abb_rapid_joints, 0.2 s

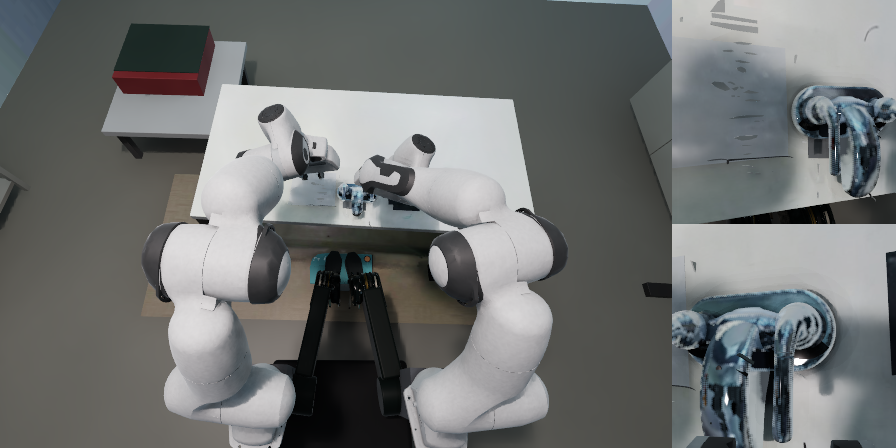R joints 7 28 6 -116 26 146 41, 590 -87 111, 1 30 -95, -8 -95 -30, 37. L joints -6 20 -2 -114 -24 133 56, 599 122 189, -1 -31 -95, -4 -95 31, 40. Camera 20 53 1127, 41 -1 -91, 2 -100 2
T_ROB_R: MoveAbsJ [7.3,27.9,6.3,-116.1,25.6,146.0,41.0], vmax, fine, tool0;
T_ROB_R: g_MoveTo 37.2;
T_ROB_L: MoveAbsJ [-6.1,20.5,-2.3,-113.8,-23.8,133.5,55.6], vmax, fine, tool0;
T_ROB_L: g_MoveTo 39.8;

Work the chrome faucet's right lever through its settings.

T_ROB_R: MoveAbsJ [7.1,28.4,6.6,-115.8,25.9,146.3,40.5], vmax, fine, tool0;
T_ROB_R: g_MoveTo 39.3;
T_ROB_L: MoveAbsJ [-6.0,20.6,-2.4,-113.6,-24.0,133.5,55.9], vmax, fine, tool0;
T_ROB_L: g_MoveTo 39.7;
